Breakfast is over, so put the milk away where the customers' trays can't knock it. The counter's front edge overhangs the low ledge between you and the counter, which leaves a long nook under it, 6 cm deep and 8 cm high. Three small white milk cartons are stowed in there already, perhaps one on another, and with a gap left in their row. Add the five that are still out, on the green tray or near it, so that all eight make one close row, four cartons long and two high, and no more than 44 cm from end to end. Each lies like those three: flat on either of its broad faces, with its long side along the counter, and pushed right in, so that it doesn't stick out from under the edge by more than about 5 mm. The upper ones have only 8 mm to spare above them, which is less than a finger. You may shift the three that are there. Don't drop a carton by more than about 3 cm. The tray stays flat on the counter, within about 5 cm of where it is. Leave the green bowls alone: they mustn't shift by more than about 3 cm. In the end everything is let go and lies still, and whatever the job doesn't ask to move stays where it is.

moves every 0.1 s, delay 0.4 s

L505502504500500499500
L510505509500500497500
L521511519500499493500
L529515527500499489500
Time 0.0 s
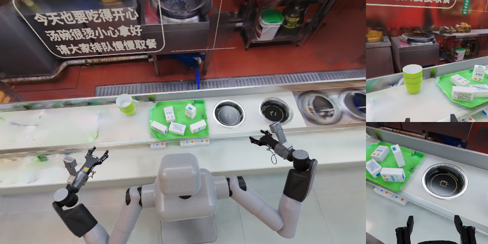C563 R595743353460559570588502548071e609751244 L387743335530527591595497469070e411762217

L540518536498500483500
L543520542497499479500
L549518544496501478500
L551516544495502478500
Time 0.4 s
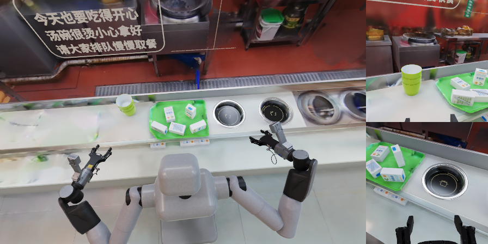C563 R595743353460559570588502548071e609751244 L390745339530526592596492472070e412764218

L553514543493503480500e479512533
L555512541492504482500e473505534
L556514537489505487500
L557512536489505490500
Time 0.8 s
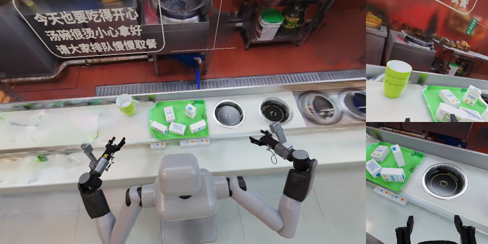C563 R595743353460559570588502548071e609751244 L407755358534520592589460476070e409774229

L557511535489505496500
L557512533488505500500
L554511530488504506500
L550512529489503510500
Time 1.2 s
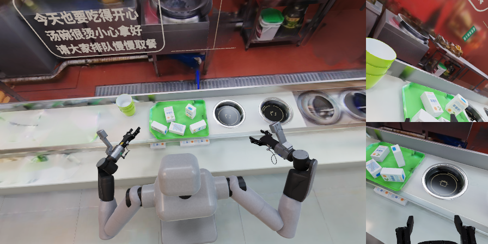C563 R595743353460559570588502548071e609751244 L427761375542523588575437481070e399777244

L547511528490501514500
L546511528490499517500
L544509525491499518500
L539510523492499519500
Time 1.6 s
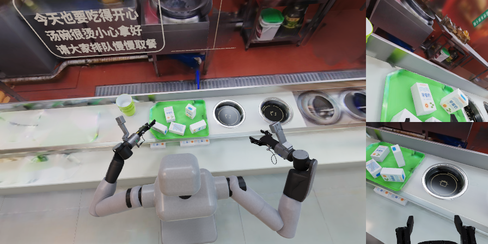C563 R595743353460559570588502548071e609751244 L448768388545540580575435491070e387773270

L529510518494498517500e525478558
L523509514496497514500e501447550
L513509513496496515500
L506509514497495517500
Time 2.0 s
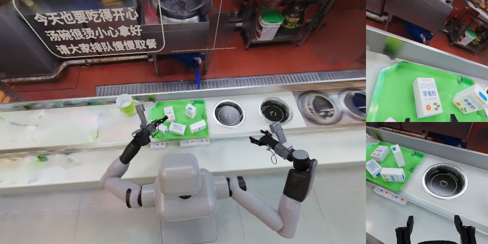C563 R595743353460559570588502548071e609751244 L463775399528563572590456504070e394772303

L505509516497494518500e517421540
L504510516497494519500
L501505515499495516500
L500504511500496512500
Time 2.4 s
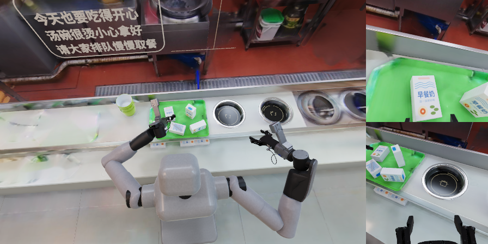C563 R595743353460559570588502548071e609751244 L472781404511574567596475512070e399754323

L499501507500497506500
L499498504
L499498502
hold
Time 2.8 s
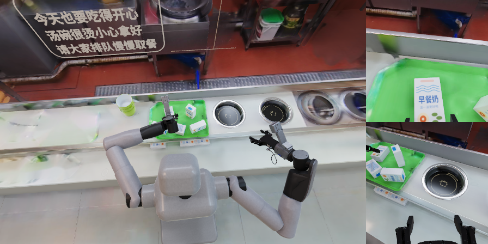C563 R595743353460559570588502548071e609751244 L473786408490577562598496520070e408731336

hold
L499504505
L498508509
L497516514
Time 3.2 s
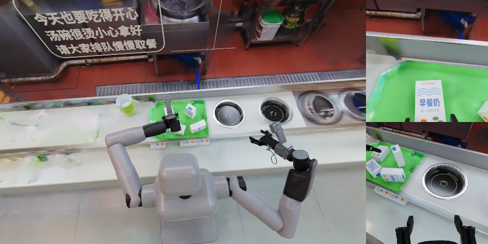C563 R595743353460559570588502548071e609751244 L473786410486577562598500522070e411727338

L497522517
L496521514
L497517511
L499512507
L499508503
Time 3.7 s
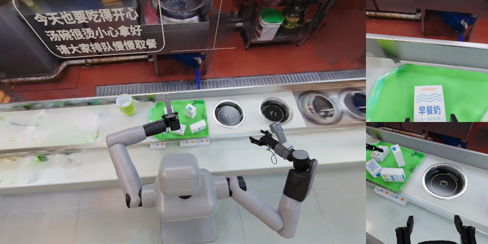C563 R595743353460559570588502548071e609751244 L472790414486577563598500522070e412728338

L500504501500501501478
L500503500500501501478
L501502499500500500486
L500502499499500500491
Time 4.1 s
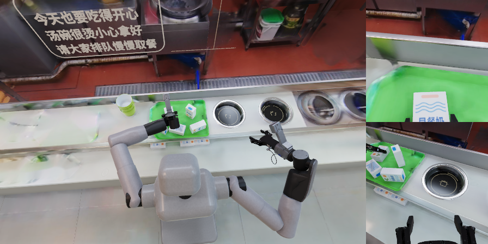C563 R595743353460559570588502548071e609751244 L471795419486577562597500522070e413731339

L500502499499500500491
L500502499500500500491
L500502499
L500502499
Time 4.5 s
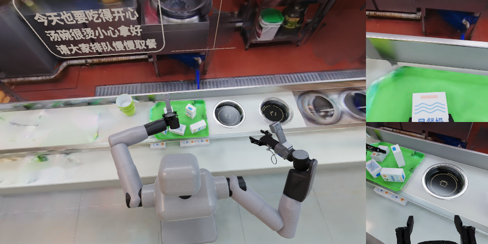C563 R595743353460559570588502548071e609751244 L471796419486576563598500522058e413731339

L500502499
L500502499
hold
hold
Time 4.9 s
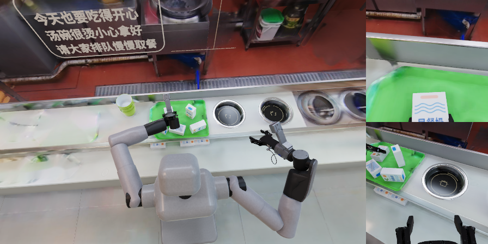C563 R595743353460559570588502548071e609751244 L471796419485576563598500522058e414731339

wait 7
L500496499
L500490499500501500490
L500476497502510500490
L499463497505517500490
L501452487508525496490
L507450474509532493490
L510457459508534492490e443501451
L513464451506534491490e450508449
L516479444502533491490
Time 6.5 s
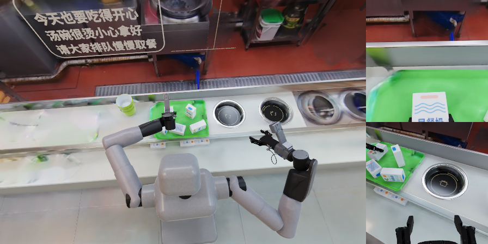C563 R595743353460559570588502548071e609751244 L472788416498575566600500503058e405728334

L514489443501532492490
L512502442500531495490
L508511443500529497490e484515469
L505523445500528499490e488517474
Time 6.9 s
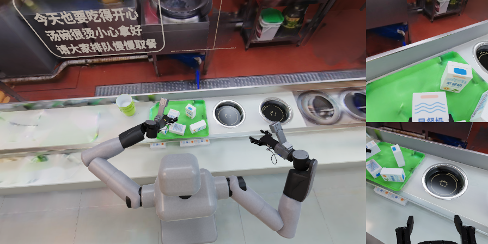C563 R595743353460559570588502548071e609751244 L479775398541568561588490453058e385727316

L502531448501527501490
L496541454502524504490
L492547459503522505490
L489553468504519507490
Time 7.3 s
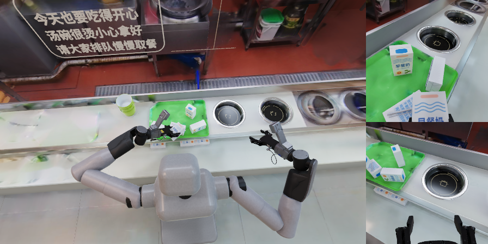C563 R595743353460559570588502548071e609751244 L485778373568565535556485419058e377731301

L486556475505517508490
L488551484505513507490e502518500
L491547489504509506490e503520502
L496532496502505503490
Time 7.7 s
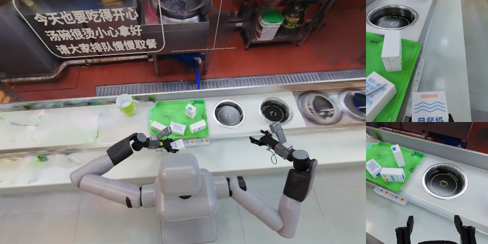C563 R595743353460559570588502548071e609751244 L484796355572569512525491403058e375735296

L499520498501503502490
L501507502
L502500502
L501497503
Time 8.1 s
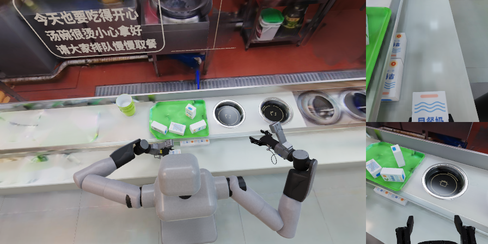C563 R595743353460559570588502548071e609751244 L479816348565576505509499400058e376740296

L501497503
L501497503
L501498503
L500498503
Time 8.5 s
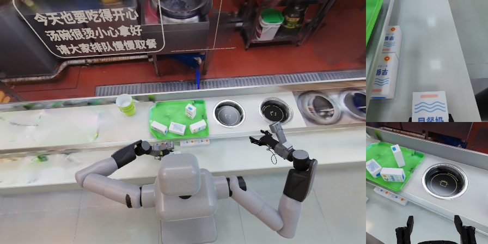C563 R595743353460559570588502548071e609751244 L479820347564577504507499400058e376741297

L500498502
hold
hold
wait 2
L500503500
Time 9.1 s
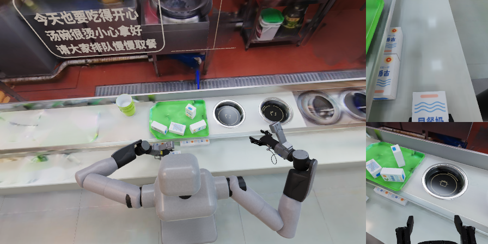C563 R595743353460559570588502548071e609751244 L479820348564576504507500400058e376741297

L499507500
L499510500
L499512499
L500510499
L500508498
L501504498500500500514
L501502498500500500513
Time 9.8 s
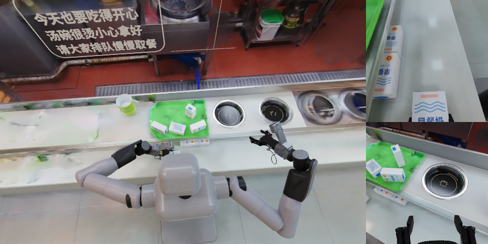C563 R595743353460559570588502548071e609751244 L478822349564576505506501400058e377742298

L501502498500501500510
L500502498
L499502498
L499502498
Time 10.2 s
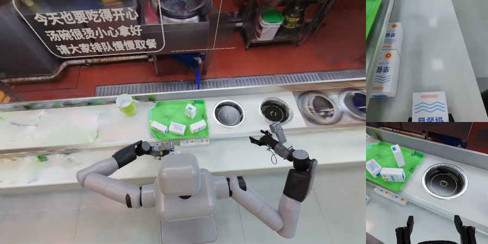C563 R595743353460559570588502548071e609751244 L478824349564576505507501400064e377743298

L499502499
hold
hold
hold
hold
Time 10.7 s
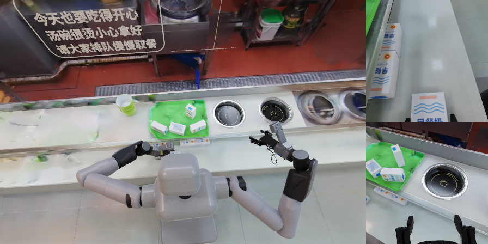C563 R595743353460559570588502548071e609751244 L479824349565576505506501400069e377743298

L496494500
L493489499
L490481501
L488476502502500499500
L491466503508505494500
L495458503513509490500
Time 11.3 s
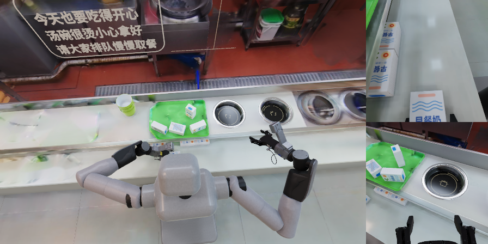C563 R595743353460559570588502548071e609751244 L477823348564576504506500400069e376742297

L496451517513510495500
L497446529511509500500
L501447548507507506500e509501530
L503454556503505511500e518503550
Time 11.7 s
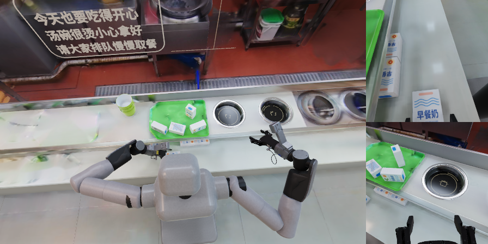C563 R595743353460559570588502548071e609751244 L474812348569572505500507400069e374738292

L511461563500505511500
L514468565497506512500
L517480561495507511500
L520489555494508510500
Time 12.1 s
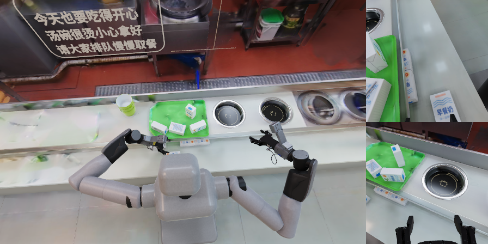C563 R595743353460559570588502548071e609751244 L472794359566575503487515402069e376735296

L517499536495506507500
L513502521497504504500
L505503509499502503500
L500500505
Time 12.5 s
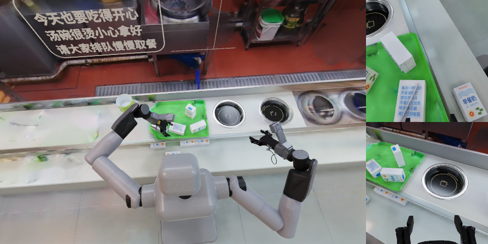C563 R595743353460559570588502548071e609751244 L476785383553584491476505403069e390732322

L500498502
L500498501
L500498501
hold
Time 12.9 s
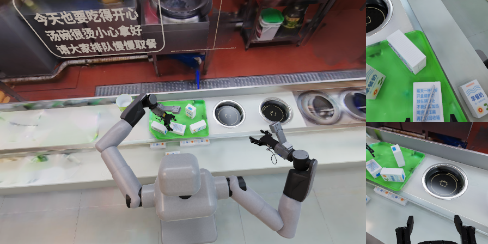C563 R595743353460559570588502548071e609751244 L480786390548587485470499405069e402726333

hold
hold
hold
hold
L504505499
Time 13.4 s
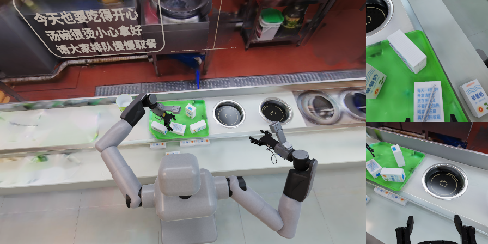C563 R595743353460559570588502548071e609751244 L480785391547587485470500404069e403725333

L507510499
L511519496499500501500
L513525494e508497505
L512523493e507495504
L506517496
L505510497
L504508497
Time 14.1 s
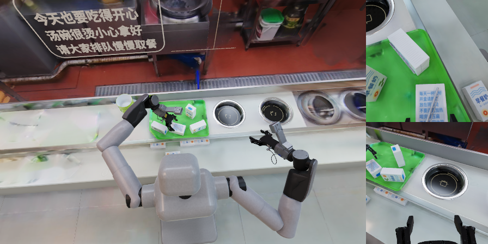C563 R595743353460559570588502548071e609751244 L483790391547587486471500404069e404726334

L502505498500500501479e502495501
L501502498500500501479e502494501
L500500499500501500486
L501499500500501500491
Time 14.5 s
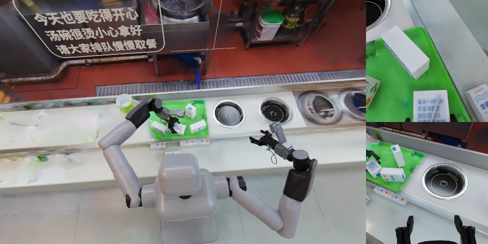C563 R595743353460559570588502548071e609751244 L486796389547587486471500404070e406725335

L500500500500500500491
L501500500500500500491
hold
hold
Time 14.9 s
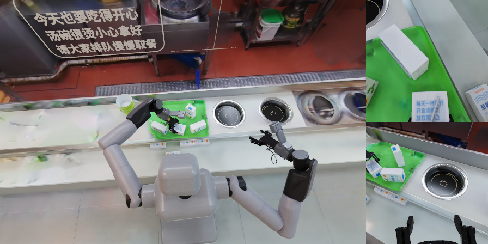C563 R595743353460559570588502548071e609751244 L486797389546588486471500404058e406724335

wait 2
L500493499
L500487499
L503482486501501497490
L506481473501501495490
L504483455505499494490
L502484444509497494490e454495462
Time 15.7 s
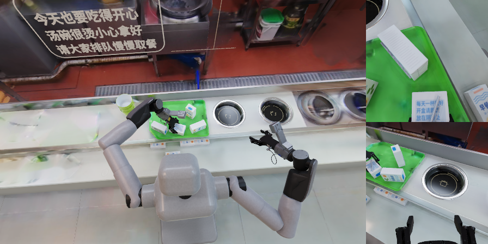C563 R595743353460559570588502548071e609751244 L486796389546588485471499404058e405724334

L493493439509494497490e453502454
L487503443509490499490
L481523455502486499490
L478538464496484500490
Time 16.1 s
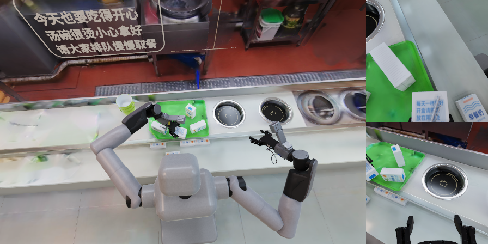C563 R595743353460559570588502548071e609751244 L489789376551585491473506404058e396722327

L480547480491484501490
L486547487488488501490
L490536495491492501490e500521499
L495525498494495501490e501518500
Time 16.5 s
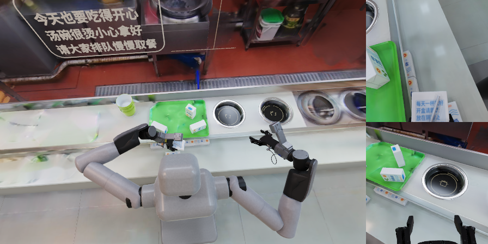C563 R595743353460559570588502548071e609751244 L483794357553585507490514402058e381726310

L500511499497498500490
L500504500
hold
hold
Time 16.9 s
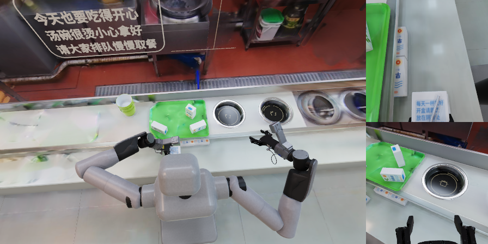C563 R595743353460559570588502548071e609751244 L478809353551586504505502400058e379733306

hold
L500504501
L499508502
L499509502
L500509501
L500508500
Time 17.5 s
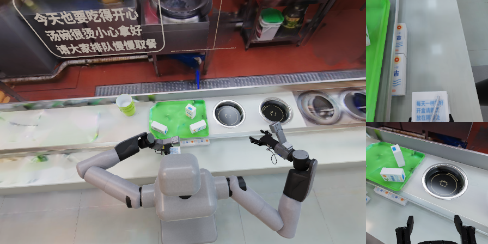C563 R595743353460559570588502548071e609751244 L478812353550586503506500400058e379735306

L500506499
L500503500500499500514
L500501500500499500513
L500501499500500500510
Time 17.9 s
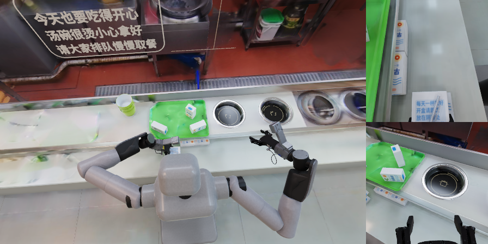C563 R595743353460559570588502548071e609751244 L478815353550586503506500400058e380736307

hold
L500501498
hold
hold
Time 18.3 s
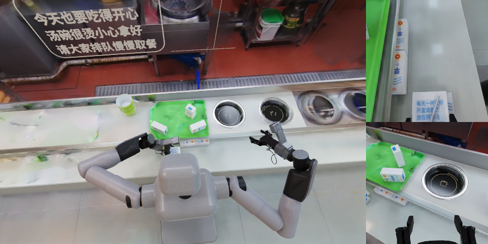C563 R595743353460559570588502548071e609751244 L478815354551586504507501400069e380736307

L497495500
L494488500
L491481501
L490477501500499500500
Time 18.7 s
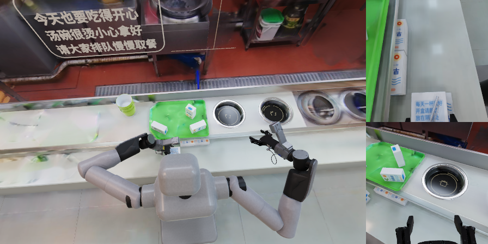C563 R595743353460559570588502548071e609751244 L478816353551586504506501400069e380736307

L492482493496494491460
L494488486493489482460
L491497479494481476460
L492500475497475473478
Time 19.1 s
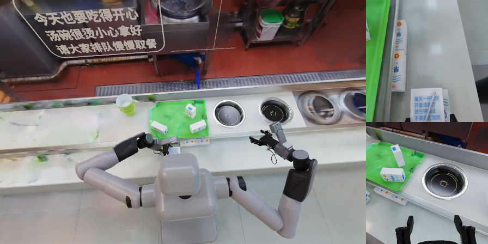C563 R595743353460559570588502548071e609751244 L475811352550586503506499400069e378734303

L492505471495472475489
L494507472494470476500
L498509475492468479500
L500514476488468480500
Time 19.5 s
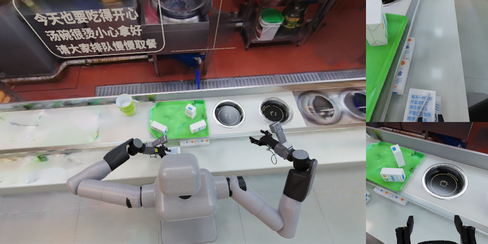C563 R595743353460559570588502548071e609751244 L474806347572568512524491403023e373734286

L505516480485469482500
L508522483482470484500
L514523487480471485500
L516527490478472485500e509547524
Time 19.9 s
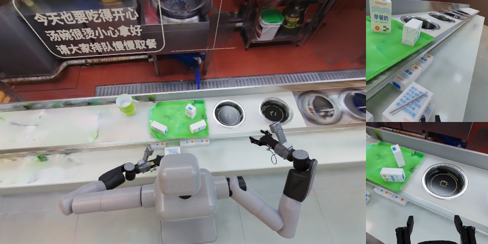C563 R595743353460559570588502548071e609751244 L472807339579543544558472424016e371732269

L518527495478477488500e512548517
L516528500479480490500
L512518505486487494500
L508511505492492497500
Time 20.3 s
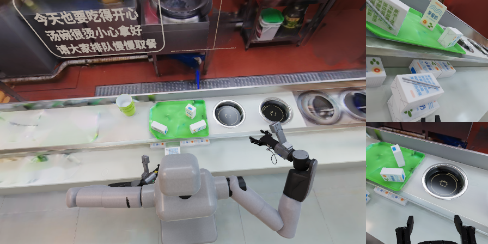C563 R595743353460559570588502548071e609751244 L474815336561541568575443466016e372741276

L502505505497496498500
L502501502
hold
hold
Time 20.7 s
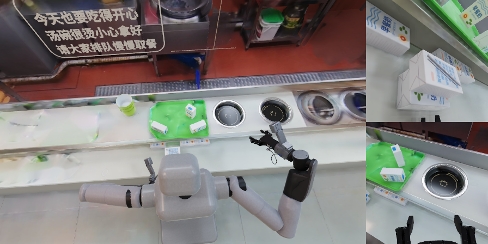C563 R595743353460559570588502548071e609751244 L479825336549552570571430502016e376755282

hold
L499500505
L499501508500500501500
L499500512
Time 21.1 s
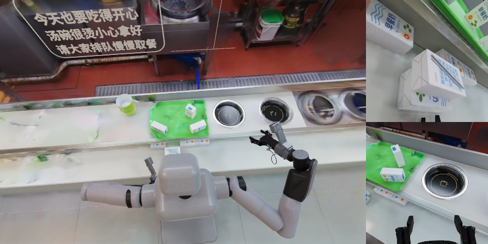C563 R595743353460559570588502548071e609751244 L479826337548552570570429505016e377757283

L499499514
L500498519
L500498523
L499497530
L499497533
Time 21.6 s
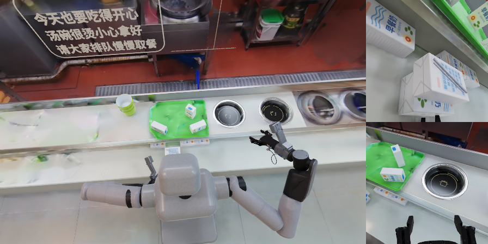C563 R595743353460559570588502548071e609751244 L479827339548553570571430505016e377757284

L499496535
L499496536e503505505
L499496536e504506504
L498498534
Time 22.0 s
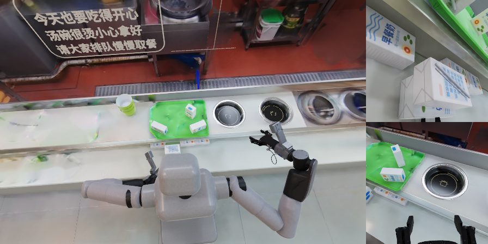C563 R595743353460559570588502548071e609751244 L478827348548554569571430506016e378757286

L499498526
L498497522
L499497515
L499497511
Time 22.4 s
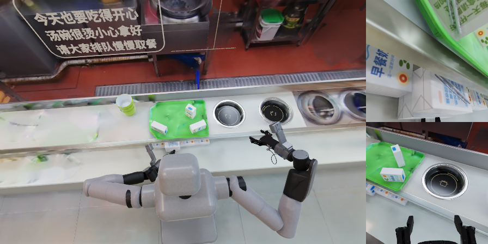C563 R595743353460559570588502548071e609751244 L478827359548553570571430505016e379758289

L500497507
L500497506
L499497503
L499497500
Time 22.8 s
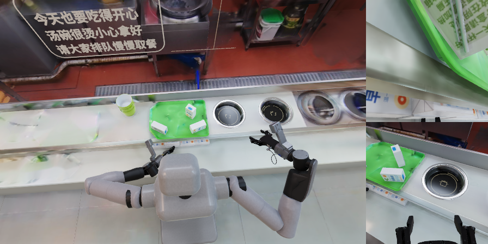C563 R595743353460559570588502548071e609751244 L477827367548553570571430505016e380759291

L500497497
L500498494
L500500495
L500500498
hold
